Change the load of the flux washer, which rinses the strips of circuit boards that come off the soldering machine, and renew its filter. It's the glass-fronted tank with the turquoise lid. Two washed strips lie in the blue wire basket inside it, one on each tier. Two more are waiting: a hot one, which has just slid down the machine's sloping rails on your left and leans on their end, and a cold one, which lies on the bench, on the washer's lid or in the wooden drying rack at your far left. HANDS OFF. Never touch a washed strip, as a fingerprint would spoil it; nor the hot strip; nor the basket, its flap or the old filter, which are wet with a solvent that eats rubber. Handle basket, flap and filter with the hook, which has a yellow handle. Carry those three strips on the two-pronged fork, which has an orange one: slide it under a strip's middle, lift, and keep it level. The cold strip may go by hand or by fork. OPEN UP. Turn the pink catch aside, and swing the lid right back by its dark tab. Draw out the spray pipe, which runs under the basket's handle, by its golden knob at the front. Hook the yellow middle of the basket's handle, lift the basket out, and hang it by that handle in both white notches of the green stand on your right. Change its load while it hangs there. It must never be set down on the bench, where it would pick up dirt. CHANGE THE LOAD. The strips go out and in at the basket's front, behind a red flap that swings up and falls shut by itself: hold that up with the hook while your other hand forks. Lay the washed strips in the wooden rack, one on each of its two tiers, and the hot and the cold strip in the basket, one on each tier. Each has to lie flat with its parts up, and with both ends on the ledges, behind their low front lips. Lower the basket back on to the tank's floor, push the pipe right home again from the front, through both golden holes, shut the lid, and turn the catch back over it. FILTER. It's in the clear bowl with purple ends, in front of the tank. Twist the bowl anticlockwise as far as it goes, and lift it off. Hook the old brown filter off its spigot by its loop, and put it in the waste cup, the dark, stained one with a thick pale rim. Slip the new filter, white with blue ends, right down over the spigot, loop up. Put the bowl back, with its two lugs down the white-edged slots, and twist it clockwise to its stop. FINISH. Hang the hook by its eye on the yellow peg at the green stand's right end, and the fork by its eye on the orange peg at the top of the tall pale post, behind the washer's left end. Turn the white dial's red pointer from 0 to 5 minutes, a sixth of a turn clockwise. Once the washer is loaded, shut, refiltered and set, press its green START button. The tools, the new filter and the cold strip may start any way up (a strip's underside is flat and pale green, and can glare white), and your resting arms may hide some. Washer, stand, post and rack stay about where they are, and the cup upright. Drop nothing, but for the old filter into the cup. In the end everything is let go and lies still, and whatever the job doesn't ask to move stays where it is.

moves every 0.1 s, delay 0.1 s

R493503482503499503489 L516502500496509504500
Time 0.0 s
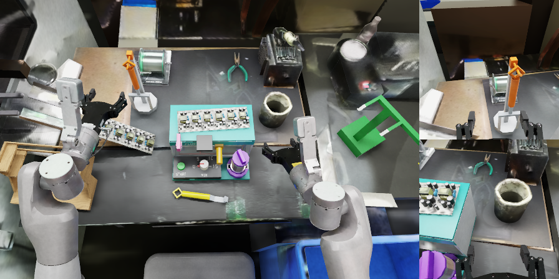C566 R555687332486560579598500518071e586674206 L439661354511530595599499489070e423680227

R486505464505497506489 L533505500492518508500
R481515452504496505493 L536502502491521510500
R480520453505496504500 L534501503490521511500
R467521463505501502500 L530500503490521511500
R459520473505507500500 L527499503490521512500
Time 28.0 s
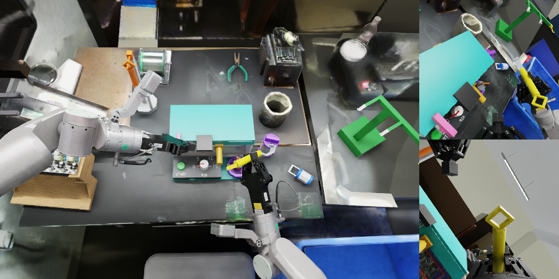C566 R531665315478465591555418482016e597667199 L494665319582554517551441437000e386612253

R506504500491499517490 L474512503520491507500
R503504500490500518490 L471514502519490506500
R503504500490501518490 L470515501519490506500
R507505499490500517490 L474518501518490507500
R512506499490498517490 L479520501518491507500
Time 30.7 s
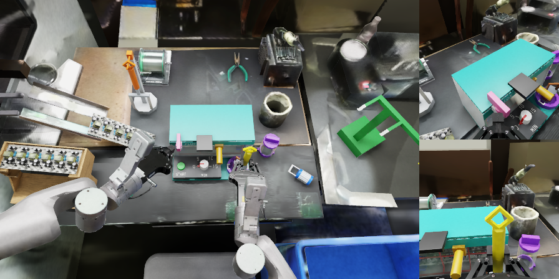C566 R531680320506514599600499494016e574675191 L481681325556542572579501438000e380622244

R499500506 L519500499
R497499502 L519500501
R495500500 L512499502
R495500499 L505499501
R497500503 L494496494
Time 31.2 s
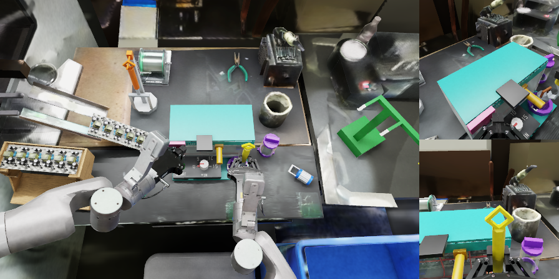C566 R530680322506514599600500494016e573676193 L488681325556542571578500438000e384624249

R499500507 L488491487
R500500510 L507500482508495494500
R501500510 L528510480515492488500
R501494506 L538528478513492486500e535559521
R501490502 L530531490513490487500e542564516
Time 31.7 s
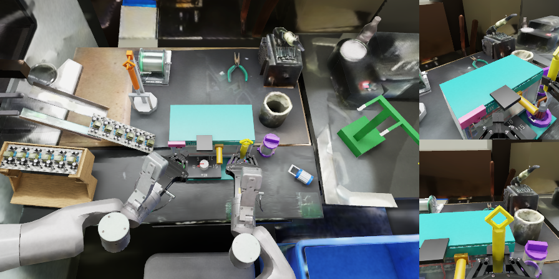C566 R529680325506514599600499494016e571677196 L492680320553523582584502445000e387632250

R501483501 L528527502514488489500
R501481500 L529522509515487491500
R501476500 L520512506509493495500
R501474500e502502508 L509508500e511518492
R500473501e502502510 Le498509490
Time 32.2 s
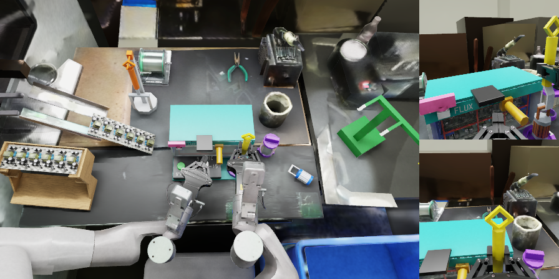C566 R529672325507515599600499493016e571678197 L503689322540497592592501460000e407655256

R499472501 L499502500
R500482501
R500492500
hold
hold
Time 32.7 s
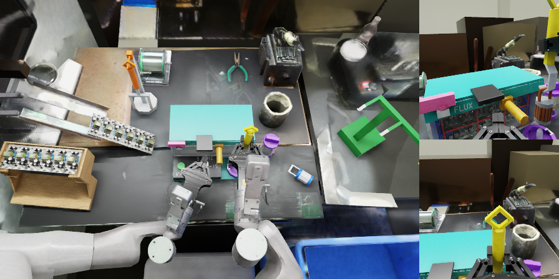C566 R529664325506514599600499494016e571678200 L503689322539497592592501461000e407657254

R515501500 L500499506
R530502500500499500490 L500499511
R528501500 L500498510
R528501500500499499490 L501498511
R532501500 L501499512e501503498
R529500500 L500498510e501504497
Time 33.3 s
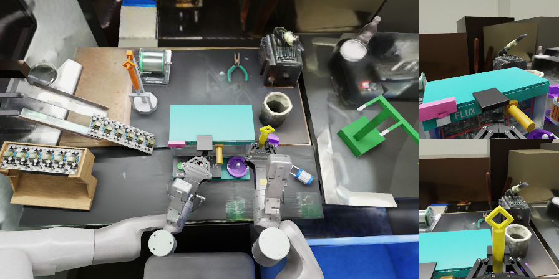C566 R541665326504515599600500496016e579675196 L503689327540497592592501460000e407657255

R527500501500499499490 L499496504
R532499503 L499493500498500500500
R529497502 L500492500
R527496505500499499490 L500484502498501501500
R529494509 L499478502496502502500
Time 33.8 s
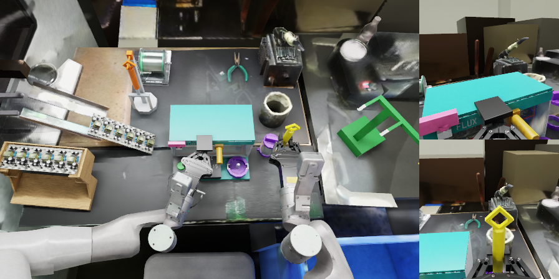C566 R554665328502515599600500498016e587671193 L503686328540499592592500460000e406656255

R527493508 L499477503
R521491514501499499490 L499475506497502502500
R520488522 L500473508494503503500
R518487518 L500471507498502501500e490488500
R509485522501498499490 L499472510498502502500e492490500
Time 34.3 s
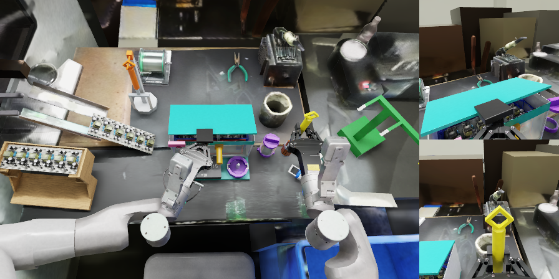C566 R565661335500515599600500500016e592670198 L503676330543508590590500457000e401648257

R504485529500495500490 L499476512494502503500
R505484524501497500490 L498475512497501501500
R501483524502495500490 L499475515498502502500
R495485530501491500490 L499478518495503503500
R498487524501494499490 L498476517
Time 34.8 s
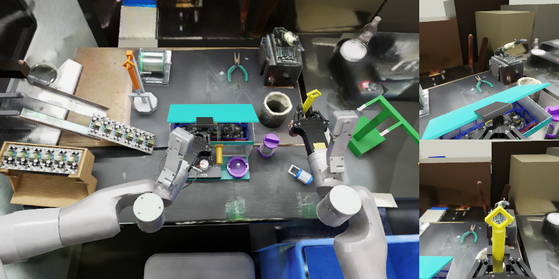C566 R565656346491515598600501509016e595670210 L503667336546519587589499453000e398642258

R498490526501495499490 L498478519498501502500
R493495532500493500490 L499483522495502504500
R498495526501495500490 L498480521498501502500
R497492527501497500490 L499484522498501502500
R495494532 L500488525495502504500
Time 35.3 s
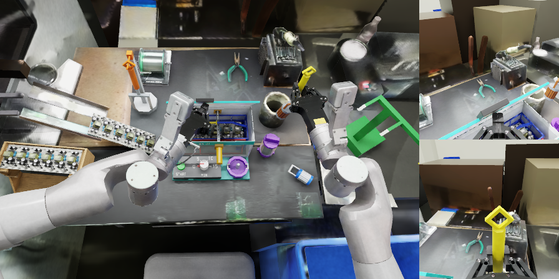C566 R563653359482515597598500519016e597668223 L503658345547526584587500451000e398635262

R496494526501498500490 L499487522497501502500
R498494512 L499488523498502502500e506496506
R501497503 L500495524495503503500e508497507
L498493524496501502500
L499495519498500502500
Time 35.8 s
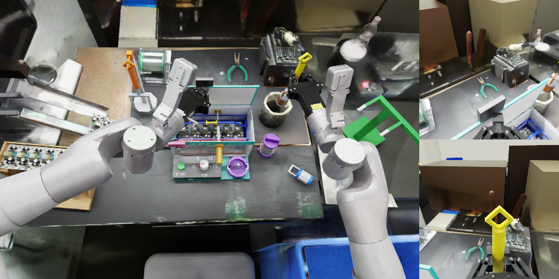C566 R561651367480514597598500521016e596667231 L502654357549536579585500447000e401631266

L500498515498501502500
L500499513498501501500
L499499511498501501500
L500500509
L500499508499500501500
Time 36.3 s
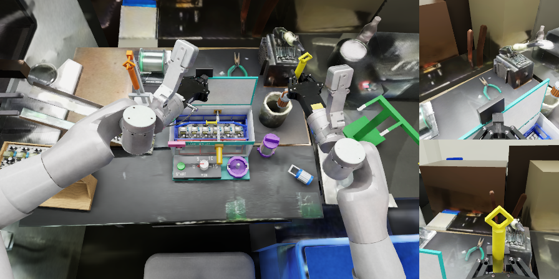C566 R561651367480514597598500521016e596667231 L502654363550539578584500446000e403629268

L500500507498500501500
L500500507498501501500
L500500507
L500500504
hold
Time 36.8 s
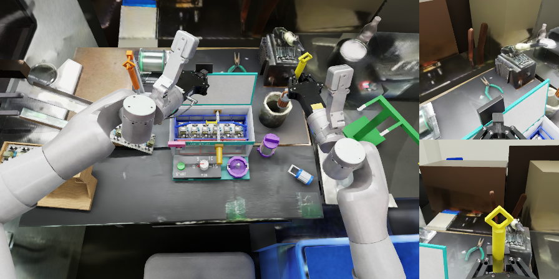C566 R561651367479514597598500521016e596667231 L501654367549541576584500446000e405628270

hold
hold
R498502507 L494495490
R497504515 L487490481
R496504519 L492500470492498495536
R496502519 L501514463484495489536
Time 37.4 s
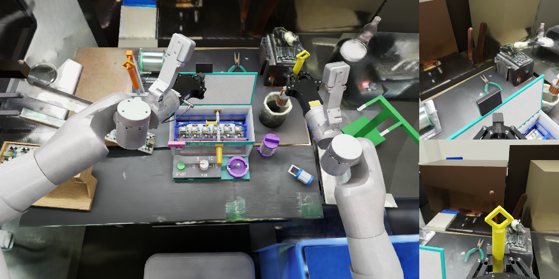C566 R561652371480514597598499521016e595667234 L499652361550543576584498446003e402628267

R497513512 L508524458481494487529
R498525504 L508525459481494488509
R499535500 L508526459481494488500e497526488
R500537499 L507527459481493487500e497528486
R500537499 L507529458480493487500
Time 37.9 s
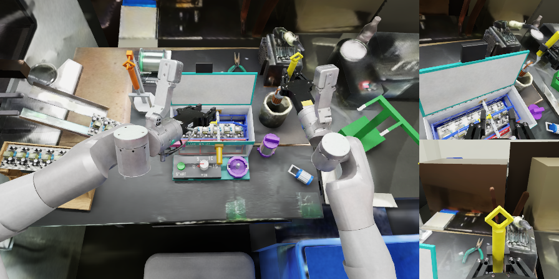C566 R560661375479513597598499521016e593668235 L503663342553554566585463462035e399636262

R500537499 L506529459480494488500
R499534499 L505530462480494489500
R499532499 L503533463479494489500
R499525499 L501537468479494489500
R499520499 L499540473480493488500e496526476
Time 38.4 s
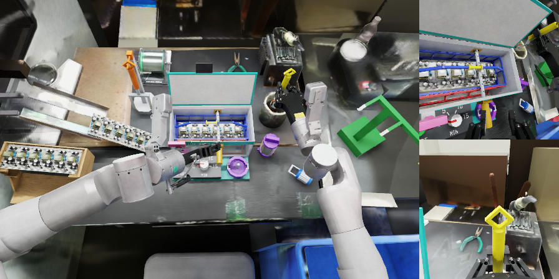C566 R560676375479513597598499521016e591670233 L507677322559562551576436489035e397645255

R500515499 L498526485488495493500e499520482
R500516499 L498512493495498498500
R500511495
R501506490
R502502488
